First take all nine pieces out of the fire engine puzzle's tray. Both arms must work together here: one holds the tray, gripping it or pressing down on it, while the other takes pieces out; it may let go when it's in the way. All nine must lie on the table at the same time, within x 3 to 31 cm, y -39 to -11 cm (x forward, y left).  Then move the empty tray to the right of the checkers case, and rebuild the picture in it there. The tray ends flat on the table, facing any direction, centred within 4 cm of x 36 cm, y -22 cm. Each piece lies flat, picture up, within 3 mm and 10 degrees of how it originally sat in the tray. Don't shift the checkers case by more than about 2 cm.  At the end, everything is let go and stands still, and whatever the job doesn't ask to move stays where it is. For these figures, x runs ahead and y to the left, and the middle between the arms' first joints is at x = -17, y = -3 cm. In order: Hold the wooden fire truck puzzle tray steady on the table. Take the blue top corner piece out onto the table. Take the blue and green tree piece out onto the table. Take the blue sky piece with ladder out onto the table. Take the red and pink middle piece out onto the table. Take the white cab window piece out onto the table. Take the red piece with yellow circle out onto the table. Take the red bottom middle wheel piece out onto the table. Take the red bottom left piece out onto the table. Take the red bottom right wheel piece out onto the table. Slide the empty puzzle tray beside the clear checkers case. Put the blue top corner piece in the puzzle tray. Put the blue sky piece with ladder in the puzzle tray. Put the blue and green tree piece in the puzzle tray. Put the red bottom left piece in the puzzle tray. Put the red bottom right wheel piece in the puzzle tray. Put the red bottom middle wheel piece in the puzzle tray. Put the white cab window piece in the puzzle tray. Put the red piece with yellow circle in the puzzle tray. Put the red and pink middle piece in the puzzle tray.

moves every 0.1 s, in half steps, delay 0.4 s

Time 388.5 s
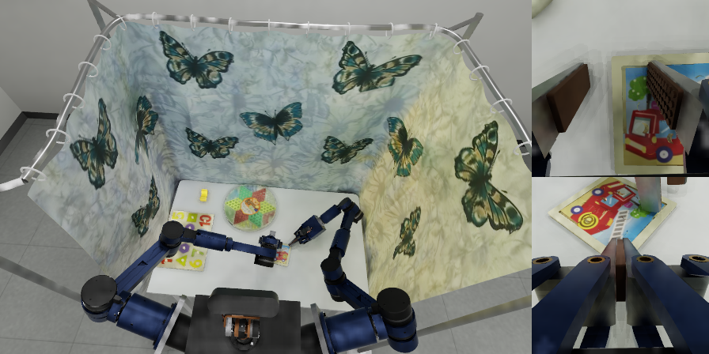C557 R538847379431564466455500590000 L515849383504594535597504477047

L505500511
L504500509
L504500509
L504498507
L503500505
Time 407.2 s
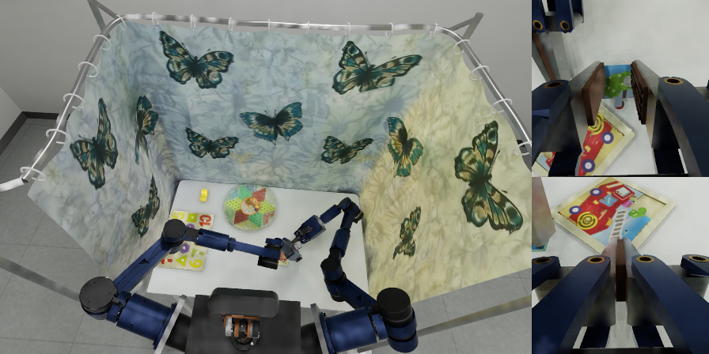C557 R538847380431564466455500590000 L548840366538590520548499412022

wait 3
L515504493502504499500
L548510471502514496500
L583514444503524491500
L598516430505528490500
L588512434505526490500
L558506450503516493500
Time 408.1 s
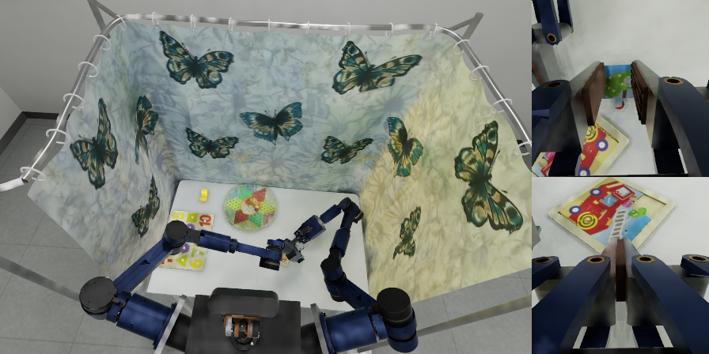C557 R538847380431564466455500590000 L552840365540590519545500411022

L522504479
L504500495
L500500500
hold
hold
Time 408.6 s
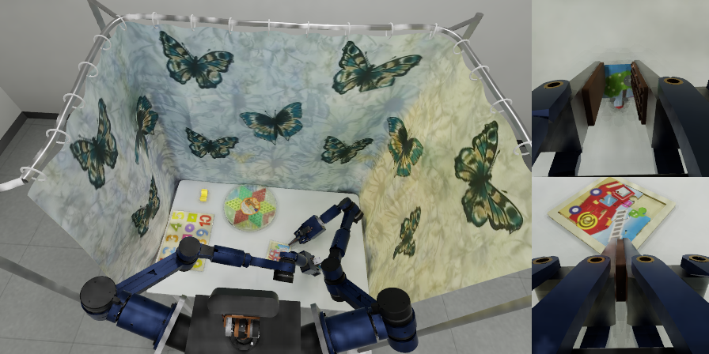C557 R538847380431564466455500590000 L571843351550586514526501403022

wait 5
L500508500
L500516500
L499518498
L499516498
L499510498
L501508497
L500510500
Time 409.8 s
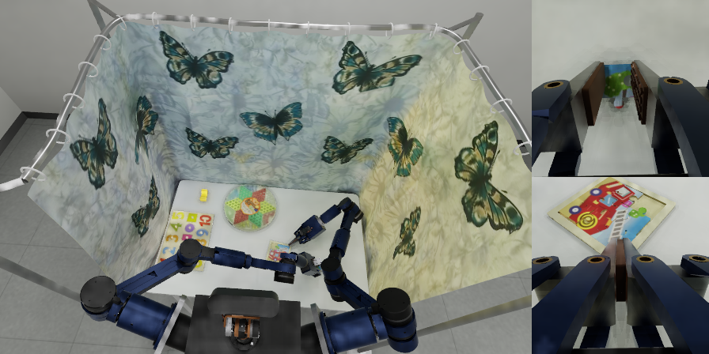C557 R538847380431564466455500590000 L571845351550586514526500403022

L500506500500500500517
L500502500500500500517
L500500500500500500512
hold
hold
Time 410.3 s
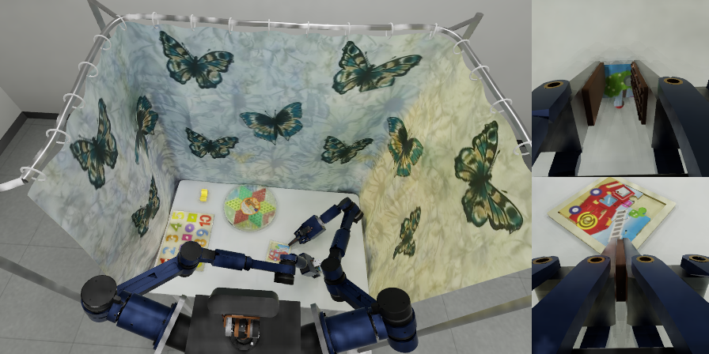C557 R538847380431564466455500590000 L571848351550586514526500403024

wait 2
L500494500
L500488500
L500480500
L501474502
L501474502
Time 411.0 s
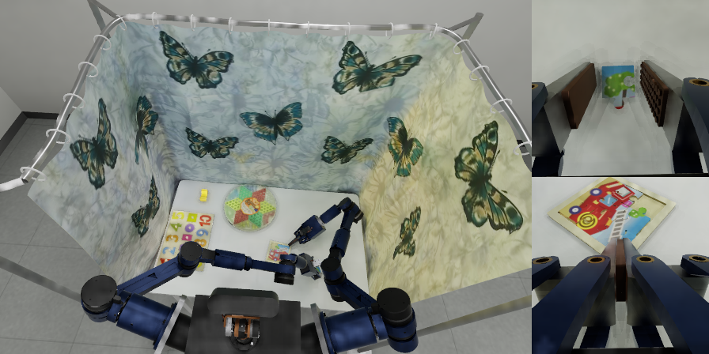C557 R538847380431564466455500590000 L571848350550586514526500403037

L501486502
L501496502
hold
hold
hold
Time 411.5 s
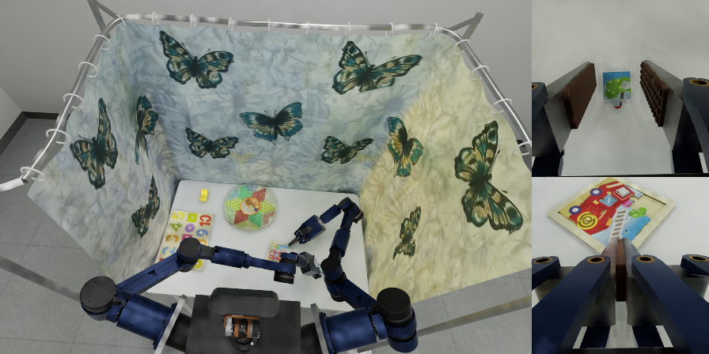C557 R538847380431564466455500590000 L571843350550586514526500403037

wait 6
L494500502498498501500
L480500510498488504500
L464498521494476506500
L449496528494468509500
L439492539495462508500
L436486541497460507500
L436484544499460506500
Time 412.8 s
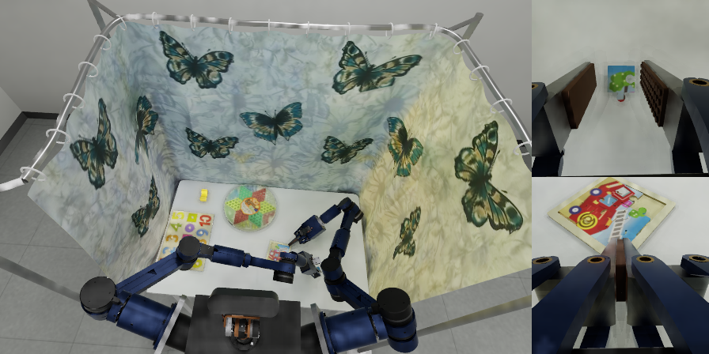C557 R538847380431564466455500590000 L568843352547587515533499406037

L444482539500464504500
L456484531502472503500
L474488519501484502500
L491496508
hold
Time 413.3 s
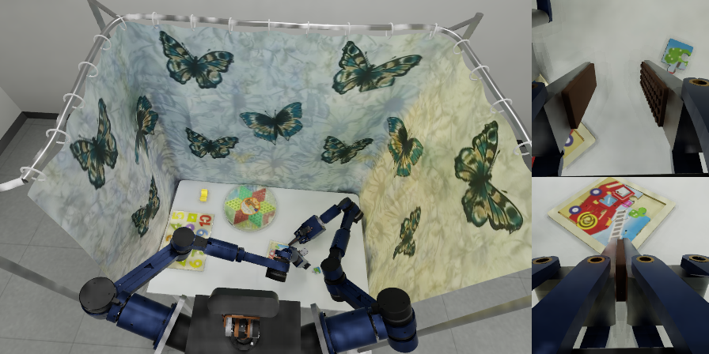C557 R538847380431564466455500590000 L552840361534590526565498424037

hold
hold
hold
hold
hold
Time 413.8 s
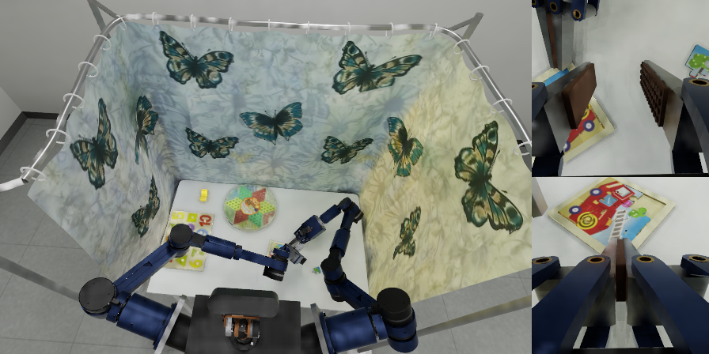C557 R538847380431564466455500590000 L547838365530590531572500431037

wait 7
L487504509498492501500
L453518535496468505500
L416532559494444509500
L397536562493434512500
L400530552495440510500
L434520531497460507500
L474508512499484503500
L495502503
hold
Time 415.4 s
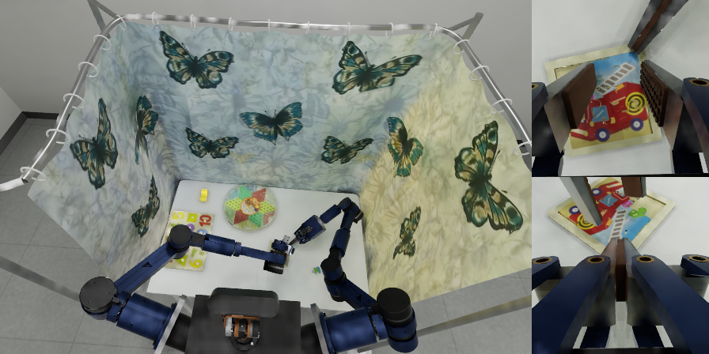C557 R538847380431564466455500590000 L529844377510593535594503466037

hold
hold
hold
hold
hold
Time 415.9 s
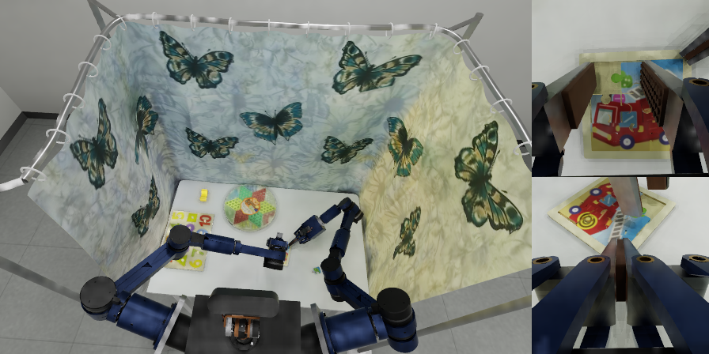C557 R538847380431564466455500590000 L523846380504594535597504478037

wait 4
L502508503
L504518507
L502516503
L500512500
L500506504
L500500507
L500500500
L500500500
hold
